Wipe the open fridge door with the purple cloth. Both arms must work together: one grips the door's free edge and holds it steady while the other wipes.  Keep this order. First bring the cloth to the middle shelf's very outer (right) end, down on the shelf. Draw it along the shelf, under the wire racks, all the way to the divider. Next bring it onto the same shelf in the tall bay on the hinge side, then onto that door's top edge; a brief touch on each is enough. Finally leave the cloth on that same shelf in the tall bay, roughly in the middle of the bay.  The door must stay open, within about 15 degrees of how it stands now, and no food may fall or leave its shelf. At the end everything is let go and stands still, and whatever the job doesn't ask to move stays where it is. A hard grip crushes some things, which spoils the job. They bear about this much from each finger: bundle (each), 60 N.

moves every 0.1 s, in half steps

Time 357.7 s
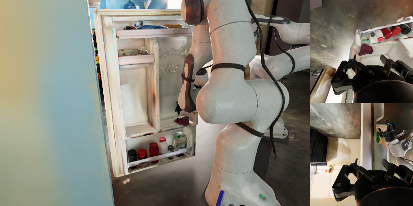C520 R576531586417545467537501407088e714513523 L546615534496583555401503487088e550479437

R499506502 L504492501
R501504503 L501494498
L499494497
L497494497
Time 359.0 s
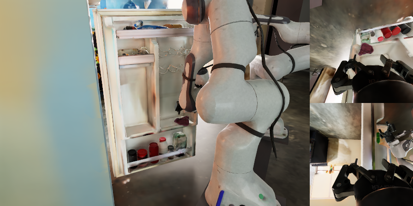C520 R576532586417546468536500407088e714512522 L546614533495583555401503487088e550479437

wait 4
R489502496 L497508516502504501500
R479506493 L493514532502508501500
R462512487 L488528559504516501500
R447516481 L482540587506520500500
R435518479 L476562600506522500500
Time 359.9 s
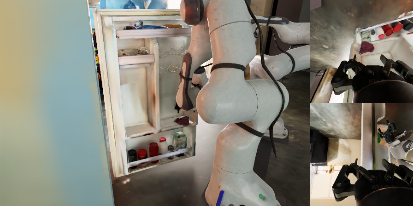C520 R572534584416545469535501406088e714511523 L545614538498583556400502493088e548480438

R430518477 L476580604507520498500
R429518479496498499500 L487598586505514498500
R428516481 L495604568506510496500
R447510488 L503598552506506496500
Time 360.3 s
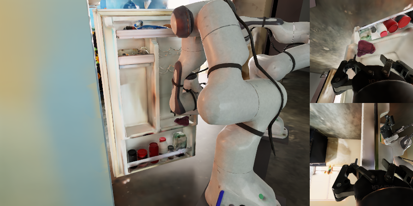C520 R563537580417546469536502407088e712509528 L542624545502583555400502499088e542489445

R465506496 L504584542508504496500
R482500502494500500500 L503568535509504499500
R490498505493500502500 L501556532509502499500
R492496506495500502460 L500540530509502499500
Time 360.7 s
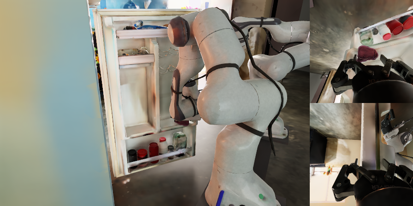C520 R560538579417547469536502407088e711508530 L543632547502583555400503500088e540496450

R490496505495500502460 L501530528509502499500
R490496505495500502460 L501522528509502499500
R491496501496498501460 L500520525509502499500
R491496501496498501460 L500520523507502498500
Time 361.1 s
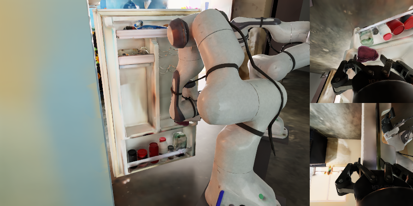C520 R560537580417546469536501407069e711508531 L543632547502583555400503500088e539497451

R492496499496498501460 L500520523507502498500
R492496499496498501460 L500522517
R492496497 L500522511
R492496497 L501518504
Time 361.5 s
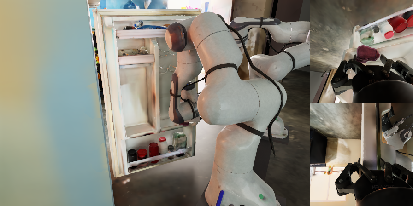C520 R560537580417546469536501407069e711508531 L543634550503582558400503501088e538500452

R492496497 L502510501
R492496497
R492496497 L501494498
R492496497 L501492496
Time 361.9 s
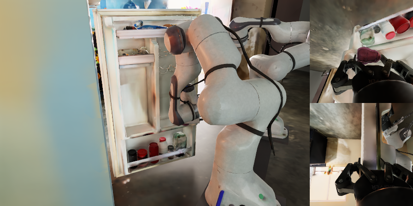C520 R560537580417546469536501407069e711508531 L543636551504581558400504501088e537502453

R492496497 L501494496
R492496497 L500494494
R492496497 L500494494
R492496497 L500494494
R492496497 L500494494
R492496497 L500494494
R492496497 L500494494
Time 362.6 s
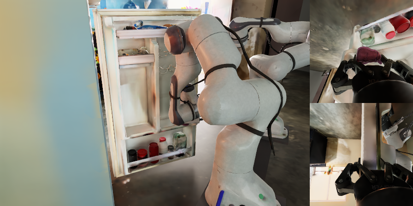C520 R560537580417546469536501407069e711508531 L543636551504581558400504501088e537502453

R492496497 L500496494
R492496497 L501498492
R492496497 L501500492
R492496497 L501500492
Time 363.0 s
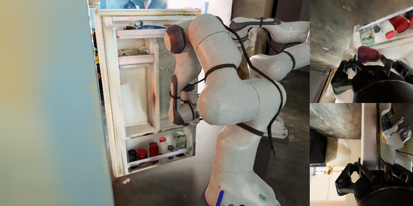C520 R560537580417546469536501407069e711508531 L543635551504581559400504501088e537502453

R492496497 L499502496
R492496497 L499502497
R492496497
R492496497
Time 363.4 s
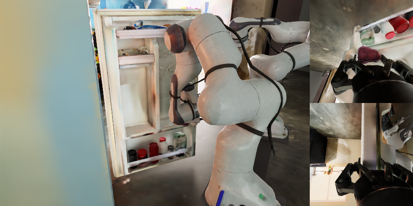C520 R560537580417546469536501407069e711508531 L543635550504581558400504501088e537501452

R492496497
R492496497
R492496497
R492496497
R492496497
R492496497
R492496497
R492496497
R492496497
R492496497 L501492503500500500492
R492496497 L501484503500500500492
R492496497 L500482500500500500482
R492496497 L501484498500500500490
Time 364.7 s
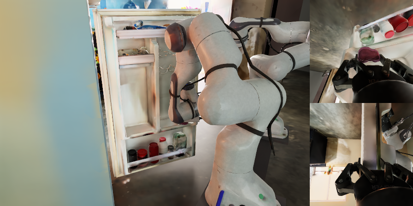C520 R560537580417546469536501407069e711508531 L543634551504581558400503502080e537500452

R492496497 L501490496500500500479
R492496497 L503498492498500499487
R492496497 L503502492498498499475
R492496497 L505502493500498500486
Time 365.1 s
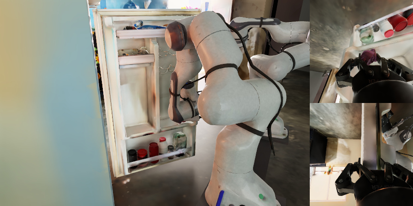C520 R560537580417546469536501407069e711508531 L543632551504581558400503502053e537499451

R492496497 L504500495500498500463
R492496497 L503498499500498500474
R492496497 L495492507500494500477
R492496497 L489486513502492501488
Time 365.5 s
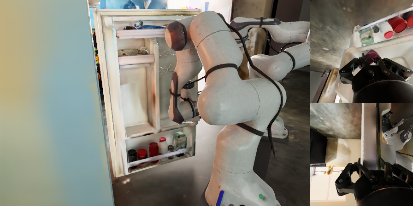C520 R560537580417546469536501407069e711508531 L542633550503582557400504500034e538499451

R492496497 L489486513502492501537
R492496497 L493488513502496501537
R492496497 L495492513500498500537
R492496497 L498496512500500500526
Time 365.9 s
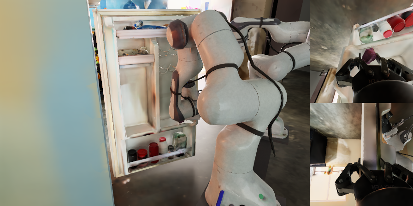C520 R560537580417546469536501407069e711508531 L542631551502581558400503498064e539498451

R492496497 L497500514500500500512
R492496497 L497502514
R492496497 L497504514500500500483
R492496497 L497504514500500500483
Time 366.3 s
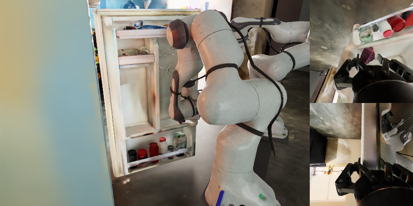C520 R560537580417546469536501407069e711508531 L542631551502581558400503498070e539498451

R492496497 L497504514500500500460
R492496497 L497506514500500500460
R492496497 L497506514500500500460
R492496497 L497506514500500500463
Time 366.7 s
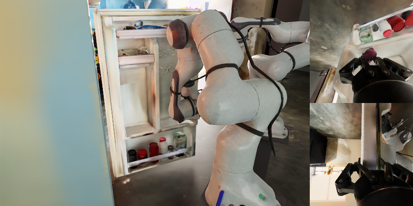C520 R560537580417546469536501407069e711508531 L541630551502582558400503498033e539498451

R492496497 L509504516501500496466
R492496497 L521502518505500493466
R492496497 L537502522507500487466
R492496497 L550504526508500484490
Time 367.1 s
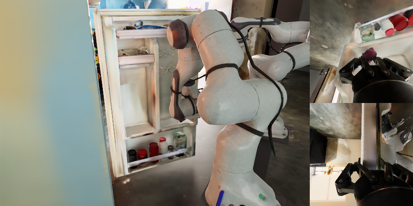C520 R560537580417546469536501407069e711508531 L543630553503581558400505497033e539498451

R492496497 L541516523507500486490
R492496497 L525526519506500489490
R492496497 L509526516506500494490
R492496497 L504520514506502496490
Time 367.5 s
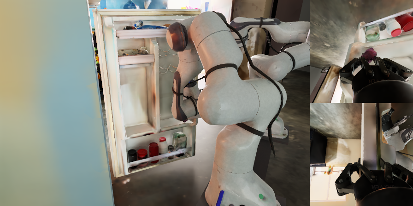C520 R560537581417546469536501407069e711508531 L548630554506581559401510497033e539499452

R493496495 L502516511506502496490
R493496495 L502516511506502496490
R493496495 L503516510506502496490
R493496495 L503516510505502498490
R493496495 L503516510
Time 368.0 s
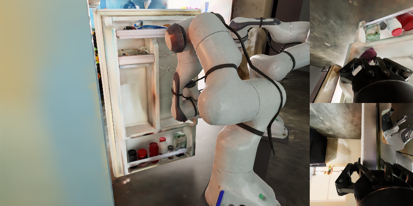C520 R560537581417545468536501407069e711508532 L548631555507580560401511497033e537500452

R493496495 L504516508
R494496494 L504516506
R494498494 L505516504
R494498494 L505516504
R494498494 L505516504
R494498494 L490516499500494500490
R494498494 L474516491499486502490
R494498494 L449516482497472503490
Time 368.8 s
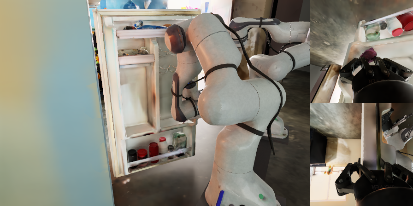C520 R560537581417545468536501407069e711508532 L547631556506579561401512494033e538501453

R494498494 L425516472494460506490
R494498494 L410516460490454509490
R494498494 L401514450488452511490
R494498494 L394514439487450512490
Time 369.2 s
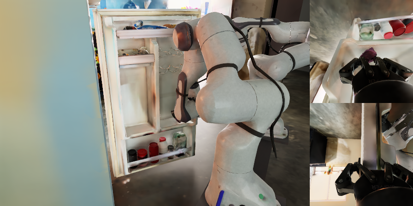C520 R560537581417545468536501407069e711508532 L538631554491580560404509473033e547500454

R494498494 L392514432487448512490
R494498494 L397514430489448513490
R494498494 L406514431489448513490
R494498494 L415514434490448511490
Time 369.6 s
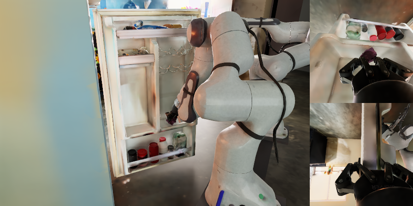C520 R560537581417545468536501407069e711508532 L524631547471581552414502449033e560500455

R494498494 L421514440492450512490
R494498494 L437514457495462509490
R494498494 L447514469497474508490
R494498494 L449514476498482506490
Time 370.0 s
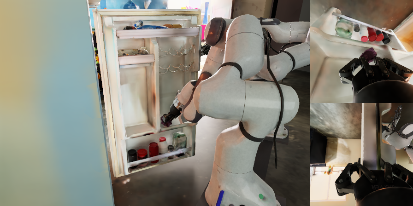C520 R560537581417545468536501407069e711508532 L517632542460580544424498435033e574503456

R494498494 L445514474499484504490
R494498494 L452514475497488501490
R494498494 L466514477496490501490
R494498494 L476512479496492499490e508506503
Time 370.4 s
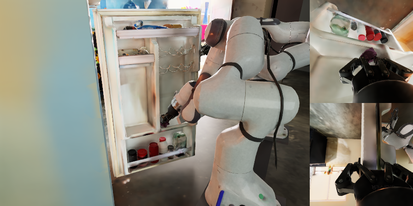C520 R560537581417545468536501407069e711508532 L513632541457580543427497432033e575504456

R494498494 L479512480496494499490
R494498494 L479512480496494501490
R494498494 L479512480496496501490
R494498494 L479512480
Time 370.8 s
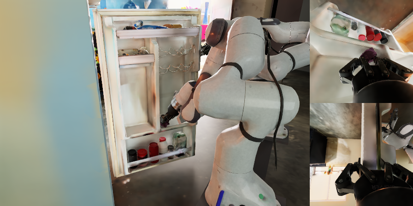C520 R560537581417545468536501407069e711508532 L513632541458580543427498431033e575504456

R494498494 L479512480
R494498494 L479512480
R494498494 L496500465494502498490
R494498494 L512490449493508495490
R494498494 L541470419491518490490
R494498494 L570450391486526485490
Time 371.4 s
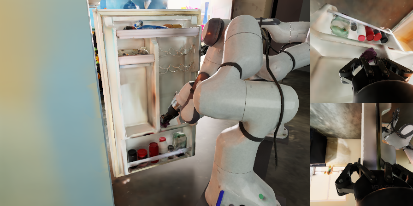C520 R560537581417545468536501407069e711508532 L514632539459580544424497435033e571501455

R494498494 L585430362483532477490
R494498494 L594412349483538477490
R494498494 L550398346486538480490
R494498494 L500394349491536484490
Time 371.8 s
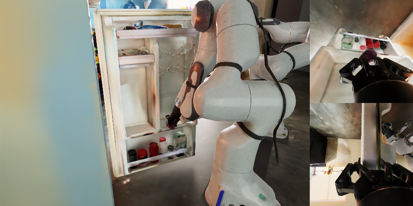C520 R560537581417545468536501407069e711508532 L524627523475587542415501448033e558486444

R494498494 L442408363493528489490
R494498494 L403426377496520494490
R494498494 L387444394497514497490
R494498494 L387454411498510499490
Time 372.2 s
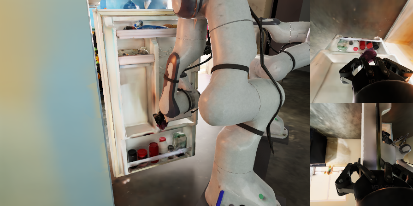C520 R560537581417545468536501407069e711508532 L508620506483589542410503456033e539475428

R494498494 L390462440502508501490
R494498494 L390464463504508501490
R494498494 L402470508508508503490
R494498494 L407474548511508504490
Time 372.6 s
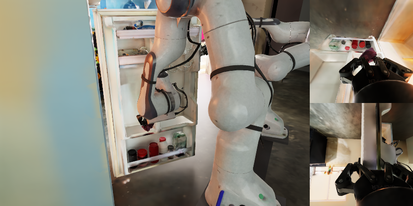C520 R560537581417545468536501407069e711508532 L489617500484589543409503458033e526475419

R494498494 L428486591513508507490
R494498494 L447500619513510505490
R494498494 L464510633513510505490
R494498494 L467514637514510507490
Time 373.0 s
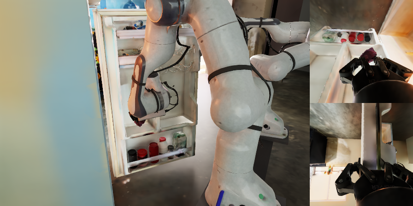C520 R560537581417545468536501407069e711508532 L480617513483586549409505460033e520481422

R494498494 L470528621512510508490
R494498494 L470538604512508508490
R494498494 L477552570508506507490
R494498494 L484558545507506509490
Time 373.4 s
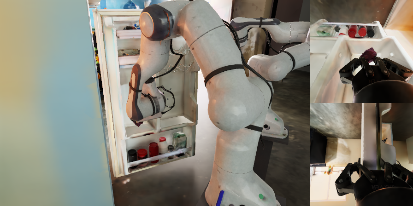C520 R560537581417545468536501407069e711508532 L477623525484584552408506462033e515490430

R494498494 L491554526506504508490
R494498494 L493544519506504508490
R494498494 L495530520506504508490
R494498494 L495518520506504508490
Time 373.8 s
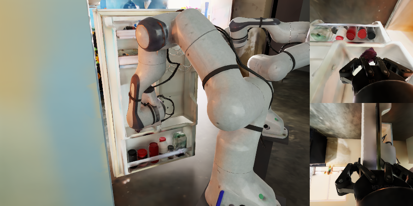C520 R560537581417545468536501407069e711508532 L477633527483583553408506462033e511498435

R494498494 L496510518502504507490
R494498494 L497508516501504504490
R494498494 L497508516
R494498494 L497508516
R494498494 L497508514
R494498494 L499508515
R494498494 L499508515
R494498494 L499508515
R494498494 L501482504
R494498494 L505456493
R494498494 L518422462496494501490
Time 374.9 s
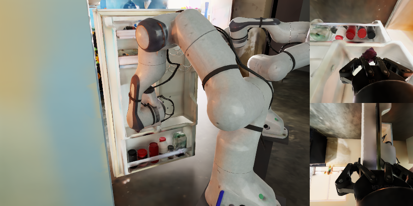C520 R560537581417545468536501407069e711508532 L476633527483583554408505462033e512497434

R494498494 L530388426488486498490
R494498494 L548364388479474493490
R494498494 L566350360472466488490
R494498494 L575332353472464488490
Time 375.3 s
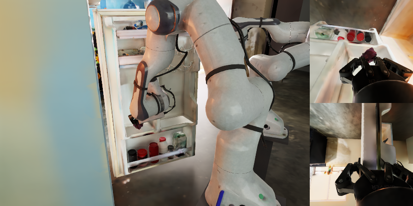C520 R560537581417545468536501407069e711508532 L479622515481588543413505451033e523484428

R494498494 L578324358476466489490
R494498494 L566356392486474493490
R494498494 L561348411494480494490
R494498494 L558342425498484495490
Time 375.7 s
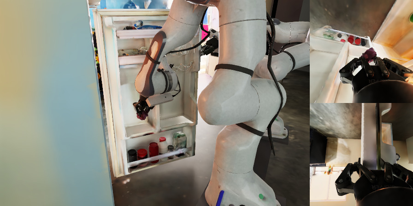C520 R560537581417545468536501407069e711508532 L485602501479593531421502439033e544467413

R494498494 L547324440501490498490
R494498494 L541304455506496500490
R494498494 L538292469510502501490
R494498494 L540292476514506503490
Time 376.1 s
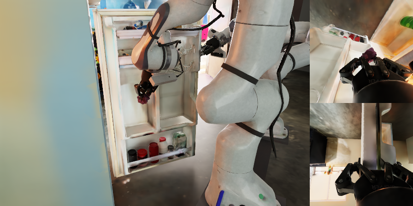C520 R560537581417545468536501407069e711508532 L487576497477593530423502436033e552461391

R494498494 L538294482513508505490
R494498494 L536296489513510507490e560510360
R494498494 L531298496512512508490e554514383
R494498494 L527298497512512508490
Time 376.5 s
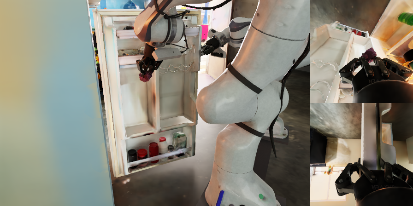C520 R560537581417545468536501407069e711508532 L490548497475590535422503437033e558461373

R494498494 L524300498512512508490
R494498494 L523302495513512507490
R494498494 L525302496513514507490
R494498494 L527302497511514506490
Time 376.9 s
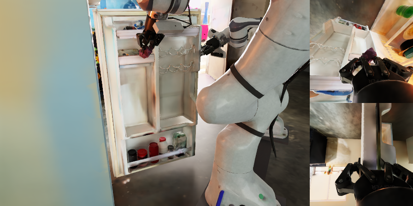C520 R560537581417545468536501407069e711508532 L490520497472587540420503440032e562463364

R494498494 L530302500511514504490
R494498494 L533302503511514504490
R494498494 L534302506511514504490
R494498494 L534304506511516504490
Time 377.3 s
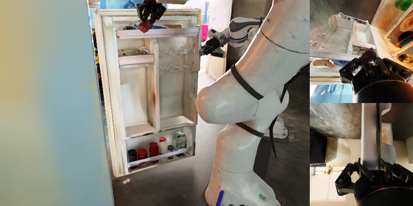C520 R560537581417545468536501407069e711508532 L491492497471584545419503442032e563463363

R494498494 L529308519513516505490
R494498494 L525312532513516507490
R494498494 L513330566511516506490
R494498494 L505346599509518505490
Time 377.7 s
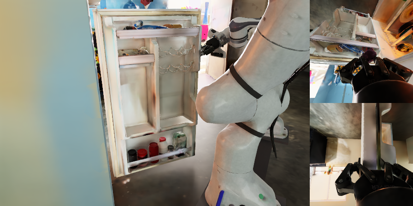C520 R560537581417545468536501407069e711508532 L493468498470580551417503445032e562463364

R494498494 L493384635507518505490
R494498494 L483412662507518505490
R494498494 L475446674505516504490
R494498494 L472464675505516504490
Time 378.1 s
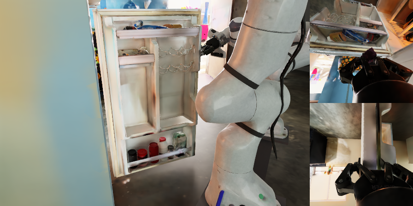C520 R560537581417545468536501407069e711508532 L490456520471578555413503450032e555460387

R494498494 L474472671507516505490
R494498494 L473472667509516505490
R494498494 L479484645509514505490
R494498494 L483498626507512505490
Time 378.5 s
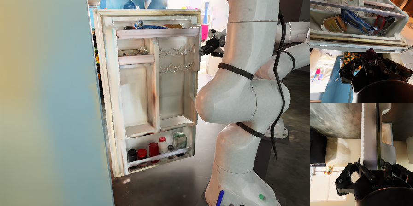C520 R560537581417545468536501407069e711508532 L485459542473577557412503453032e549464408

R494498494 L494516583504510501490
R494498494 L500528547502510501490
R494498494 L506524519504508501490
R494498494 L509516503506508502490
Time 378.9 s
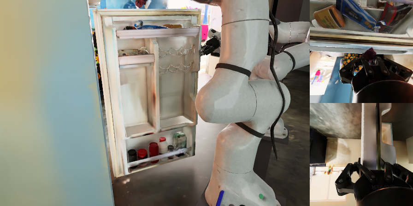C520 R560537581417545468536501407069e711508532 L483467552473578556411502454032e547467417

R494498494 L513514494506508500490
R494498494 L517516489506508500490
R494498494 L519514483503508499490
R494498494 L521512484503508499490
